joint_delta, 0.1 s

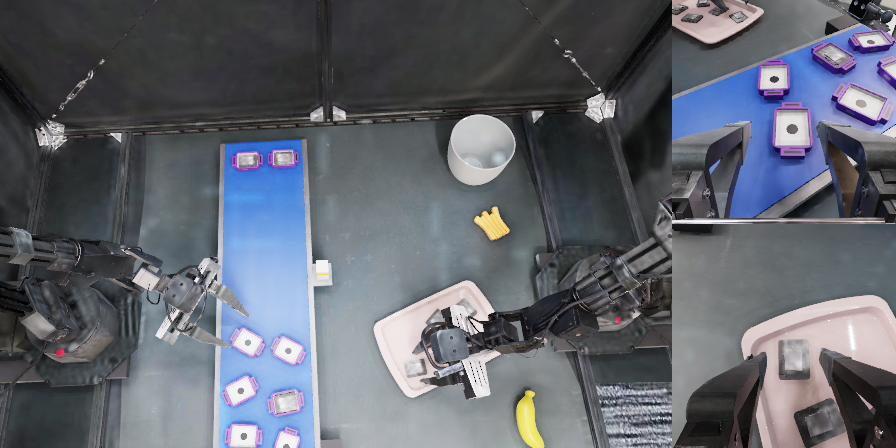R joints 25 -2 63 33 -21 -18, -104 -137 33, -11 72 -69, 99 13 -3, 41. L joints 29 -8 75 -106 49 155, -28 186 73, -43 -75 -50, -86 51 -2, 52. Camera -238 21 1019, 39 -2 -92, -6 -100 0

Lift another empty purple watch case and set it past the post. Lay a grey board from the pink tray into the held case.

R500500500500500500501 L491514502497501505501
